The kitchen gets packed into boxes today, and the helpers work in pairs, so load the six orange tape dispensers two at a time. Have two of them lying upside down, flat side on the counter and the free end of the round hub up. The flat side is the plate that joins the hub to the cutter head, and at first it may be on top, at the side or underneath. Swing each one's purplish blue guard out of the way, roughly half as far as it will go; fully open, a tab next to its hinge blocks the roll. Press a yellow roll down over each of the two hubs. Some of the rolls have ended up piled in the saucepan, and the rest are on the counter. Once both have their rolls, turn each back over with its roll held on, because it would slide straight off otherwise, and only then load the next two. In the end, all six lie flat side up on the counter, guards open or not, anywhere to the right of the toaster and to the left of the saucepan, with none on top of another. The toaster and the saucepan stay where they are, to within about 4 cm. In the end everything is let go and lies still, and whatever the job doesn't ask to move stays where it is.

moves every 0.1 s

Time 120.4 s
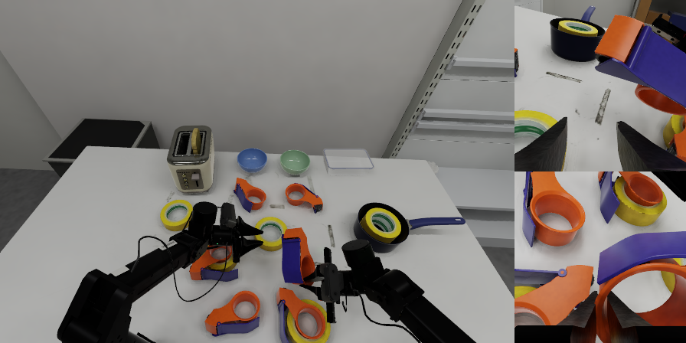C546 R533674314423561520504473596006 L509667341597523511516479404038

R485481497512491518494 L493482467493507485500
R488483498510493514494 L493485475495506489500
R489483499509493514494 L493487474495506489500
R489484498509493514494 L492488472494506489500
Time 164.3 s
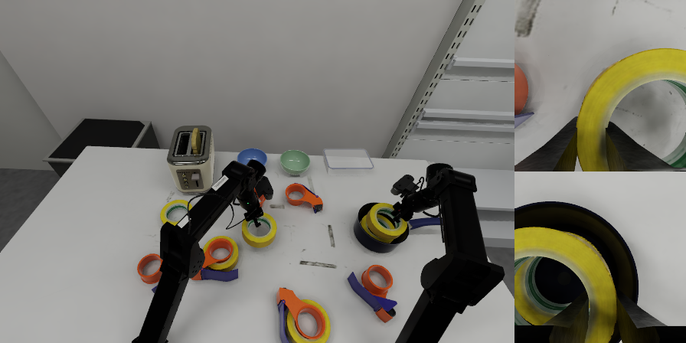C546 R622675376486593533577489562021 L501684371524597508531500405021

R489478482501491500490 L470480484
R485480473497489501490 L470479486
R483485468495488501490 L470482486500503498490
R481488465495487502490 L469485485500503498490
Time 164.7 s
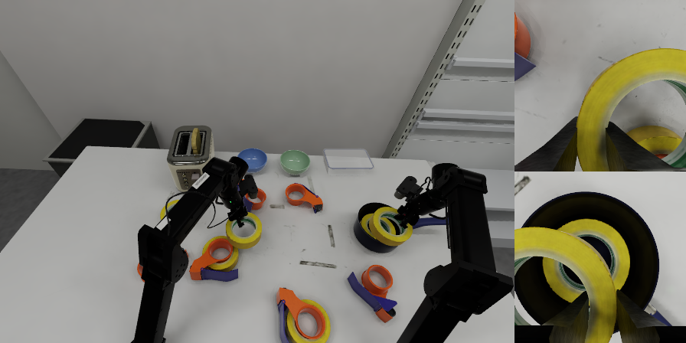C546 R618669366482595527569492572021 L489678366524597507531499405021

R480493463494487502490 L469487484500503498490
R480497463495486502490 L468490485501502498490
R480498463497486502490 L468493485501502498490
R480499464498486502490 L468495486501503498490
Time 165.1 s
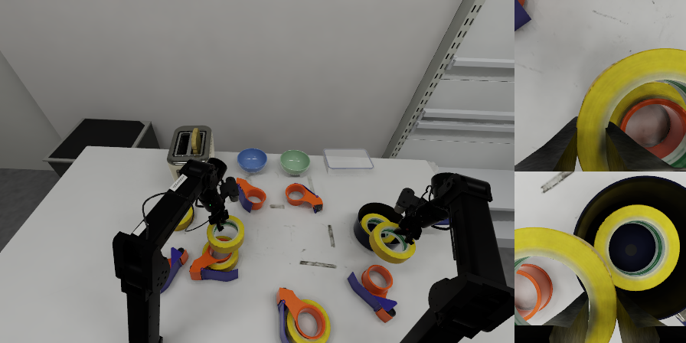C546 R612669354478596519559498581021 L477676362524597506530498405021

R481506466499487501490 L468495486501503498490
R482513468499488501490 L468495485501503498490
R484516472499488501490 L469496485501503498490
R489516482501491501490 L469496485501503498490
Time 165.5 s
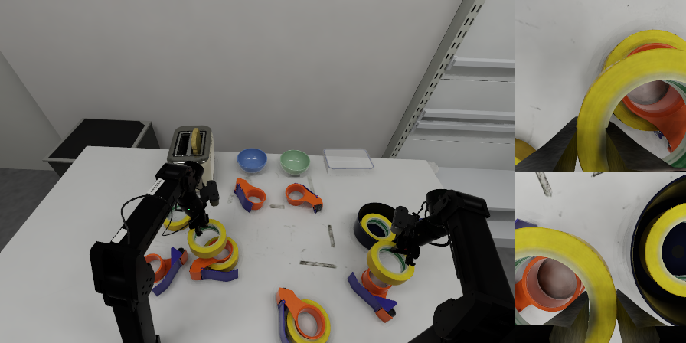C546 R606674341475596511546502589021 L461676356525597506529499404021

R493517490502495501490 L469496484500502498490
R495517495502497501490 L469496484500502498490
R496509498 L469496483500503498490
R497501499 L469497482500503498490
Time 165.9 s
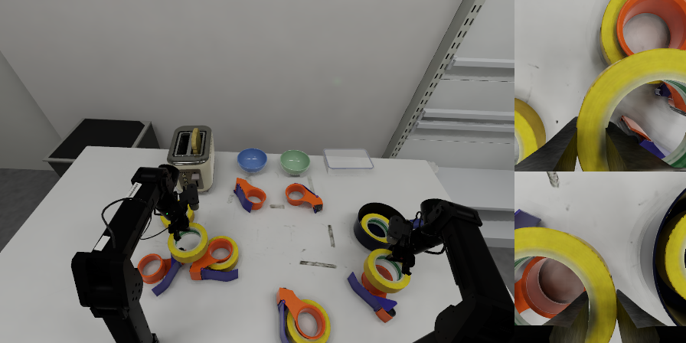C546 R605680339475596511543501590021 L448675352525597507528499404021

R497497499 L469497482500503498490
R497497498 L469496482500503498490
R497497498 L469496482500503498490
R497497498 L470497482500503498490
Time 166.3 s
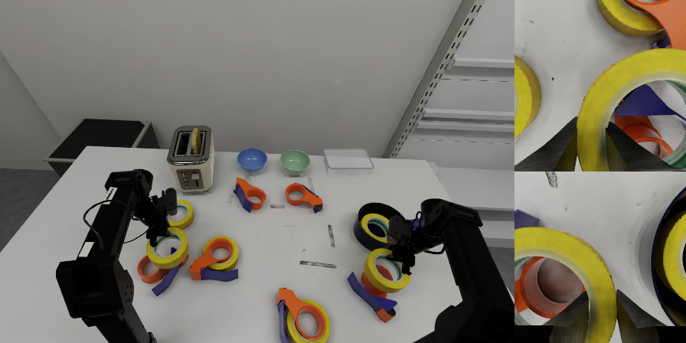C546 R605680339475596511543501590021 L434675347526596507527499404021

R497497498 L472497483500503498490
R497497498 L477497484500503498490
R497497498 L482497486500503498490
R497498498 L487497488500502497490
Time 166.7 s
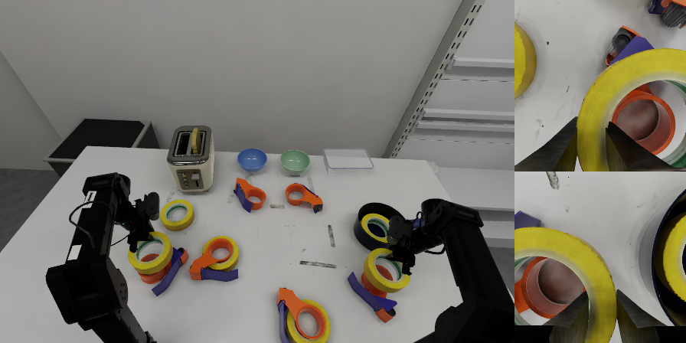C546 R605680339474596512542500591021 L423675343526596507526500403021

R498499499 L490498490500502497490
L495502492
L499505494
L501506495
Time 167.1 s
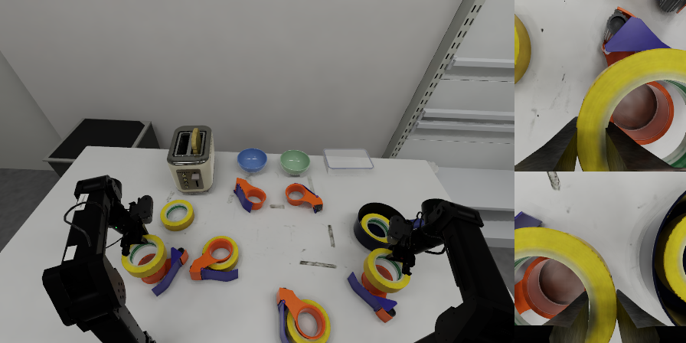C546 R605680339474596512542500591021 L420676341527596506524500403021

L501505496
L500505496
L500505496
L501504496
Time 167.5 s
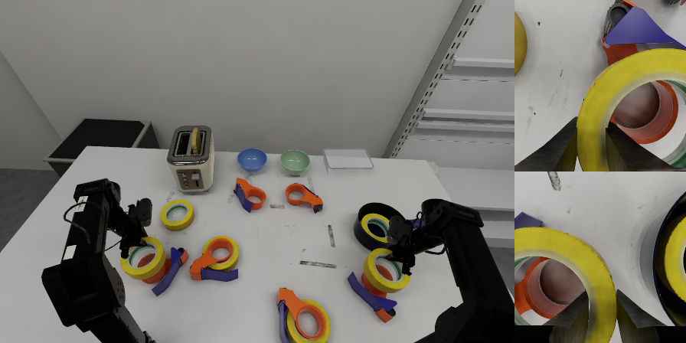C546 R605680339474596512542500591021 L418678341527596506524500403021

L502502497
L503500497
L504499497
L504499497
L504498497
L504498497
L504498497
L504498497
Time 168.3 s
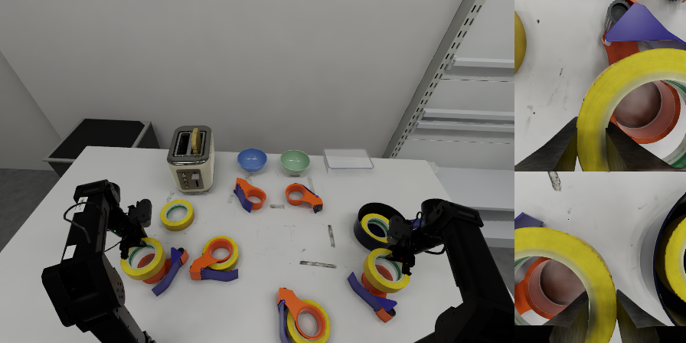C546 R604680339474596512542501591021 L418679341527596507524500403021

L504498497
L503499497
L502499497
L502499498
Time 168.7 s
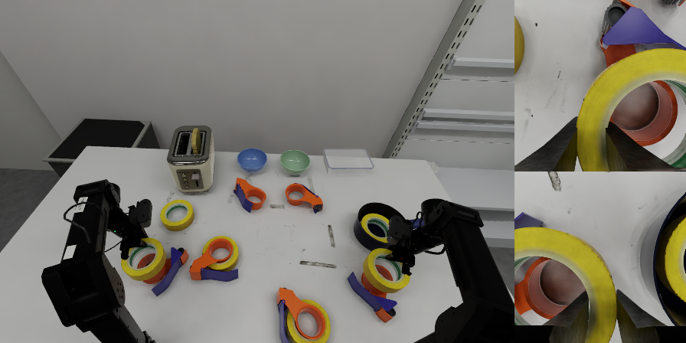C546 R604680339474596512542501591021 L419679340528596506524499403021

L502499498
L501499499
hold
L501499499
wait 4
R501510502492500500490 L498507502496500493490
R501521504484500501490 L495514504492500487490
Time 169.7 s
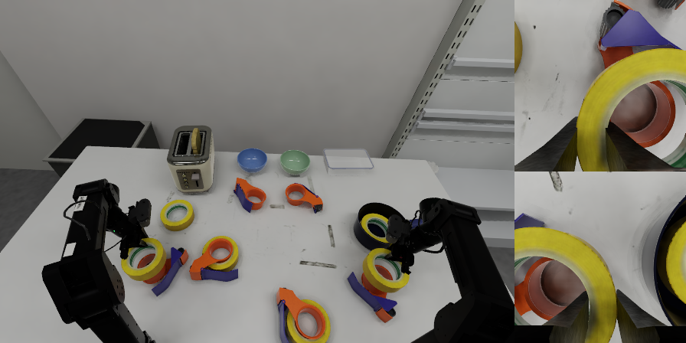C546 R604682339472596506541506591021 L418680340533594503524495403021

R503518503487500500490 L496513503494500489490
R503515499489500500490 L499512501495501491490
R503513499490500502490 L501511501496501490490
R502513499491500501490 L500511500496500492490
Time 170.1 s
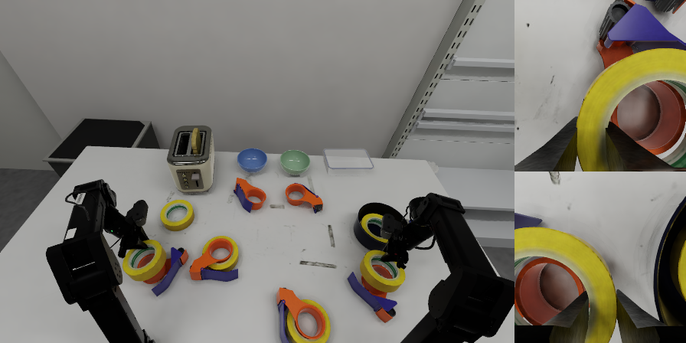C546 R604688340470595493541520589021 L417686341545589497523485404021

R501506493495500500490 L504505497498500496490
R499502489 L509500496
R499501491 L508500496
R500501494502500498490 L507500497501500503490
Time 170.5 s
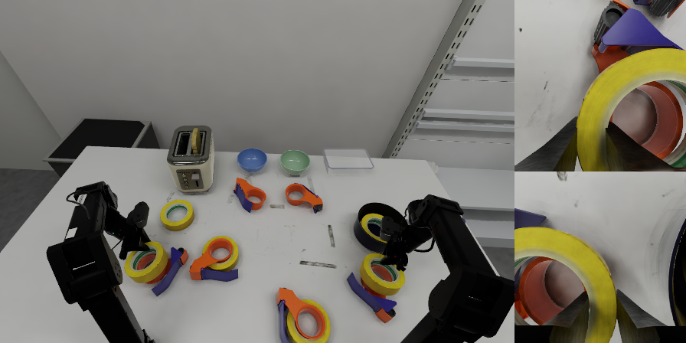C546 R603689338469595491541522588021 L419686340547588496522484404021

R500501494506500497490 L506502497502499506490
R501501495511500495490 L504503497504499511490
R501501497515500493490 L502505498506499515490
R503503500512499494490 L499507500505499513490
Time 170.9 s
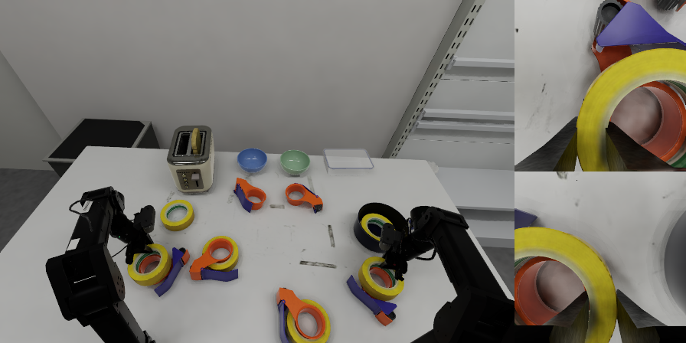C546 R603689336474596505542506590021 L422687339535594503523495403021

R504504503508499496490 L497509502503499509490
R504505503504500497490 L496509501501499506490
R504503503503500497490 L497505501501500504490
R504501502 L497502500
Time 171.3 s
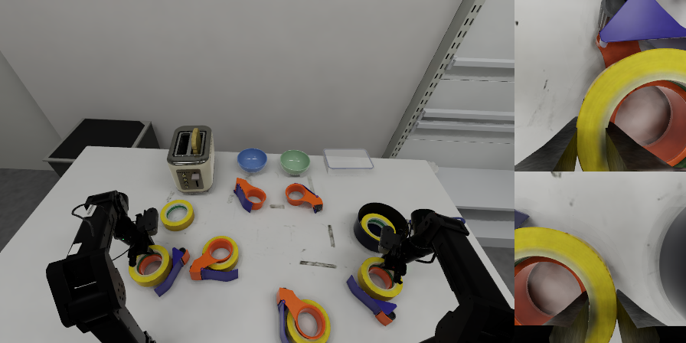C546 R603690336476597510542501591021 L421689339529595505523498403021

R503501501 L498502500
R503501501 L498502500
R503501501 L498502500
R503501501 L498502500
R503501501 L498501500
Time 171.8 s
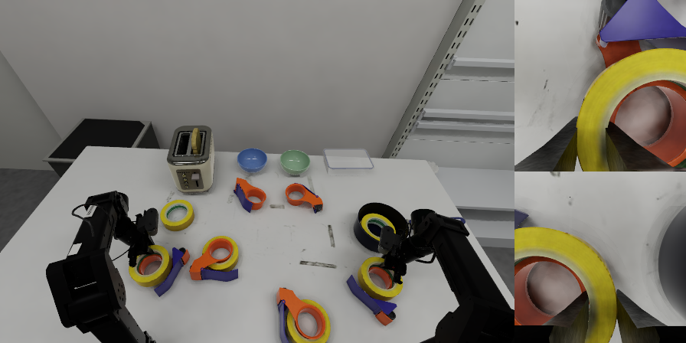C546 R603690337477597511542500591021 L421689339529595505523498403021

R503501501 L498501500
R502501500 L498501500
L498501500
L498501500
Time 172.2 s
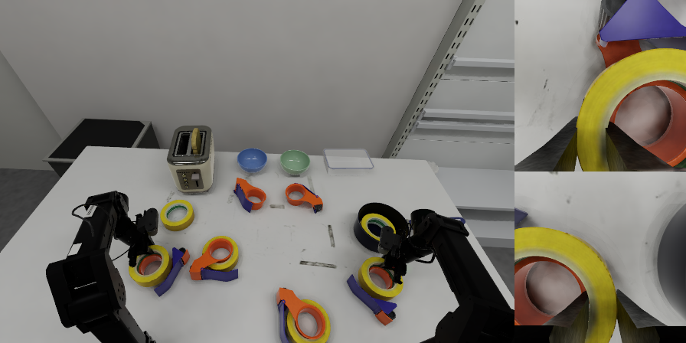C546 R603690337477597511542499591021 L421689339529596505523498403021

L498501500
L498501500
hold
hold
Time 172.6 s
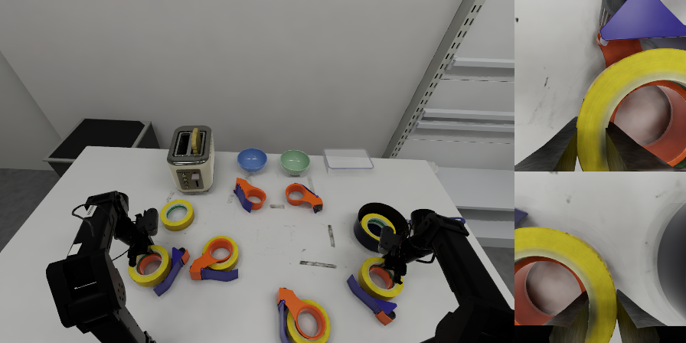C546 R603690337478597511542499591021 L421689339528596505524499403021

hold
R501500500500500500530 L500501500500500501530
R501500500500500500530 L500501500500500500530
R500500500499500500524 L500500500500500500524
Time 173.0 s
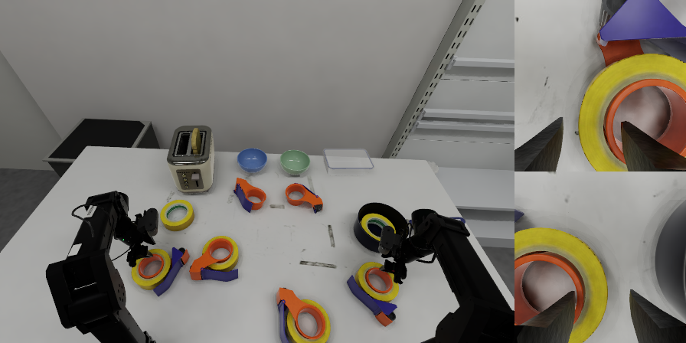C546 R604690337478597512542499591043 L421689339528596506524499403044

R499501499499500501506 L500501500500500500506
hold
hold
hold
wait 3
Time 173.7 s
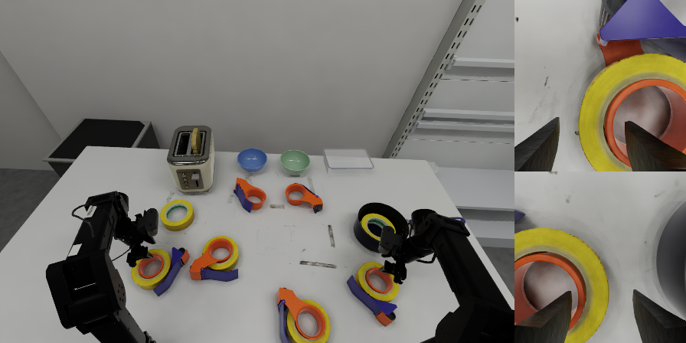C546 R604690337477597511542499591049 L421689339528596506524499403050

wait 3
L498499499498499508500
L497498499496498515500
L496497499495498520500
L495498498495498521500
